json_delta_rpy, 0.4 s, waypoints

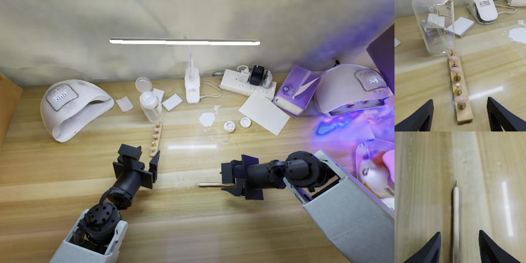R 374 -166 45, 2 65 -76, 100 -2 0, 40. L 460 51 43, 84 -26 -47, -30 -95 -1, 56. Camera 309 -84 559, 38 -1 -92, -3 -100 1

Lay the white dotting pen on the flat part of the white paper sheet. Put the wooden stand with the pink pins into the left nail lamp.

{"right": {"position": {"x": -5.7, "y": 18.4, "z": -29.9}, "rotation": {"roll": -0.3, "pitch": -0.1, "yaw": 0.3}, "grip": 0.38}, "left": {"position": {"x": 10.0, "y": -5.4, "z": -33.1}, "rotation": {"roll": 0.1, "pitch": 0.5, "yaw": -0.4}, "grip": 0.53}}
